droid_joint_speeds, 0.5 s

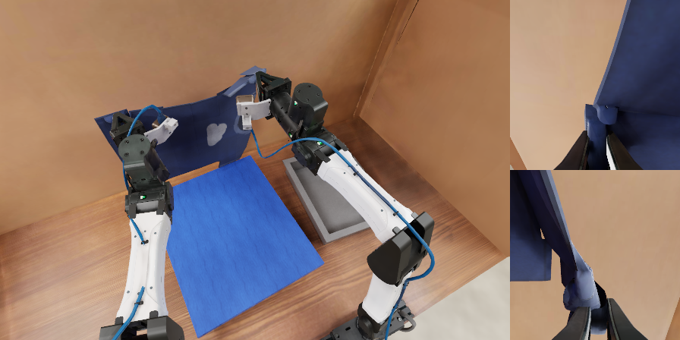R joints 11 104 109 4 5 -98, 561 -165 507, 99 8 14, -14 11 98, 11. L joints -15 113 110 13 -26 94, 594 179 472, 96 21 16, 16 1 -99, 11. Camera 30 85 905, 55 -25 -80, -41 -91 0

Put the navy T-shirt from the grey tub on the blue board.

[0.03, -0.47, -0.85, 0.37, 0.03, 0.00, 1.00, -0.09, -0.41, -0.85, 0.44, -0.09, 0.02, 1.00]
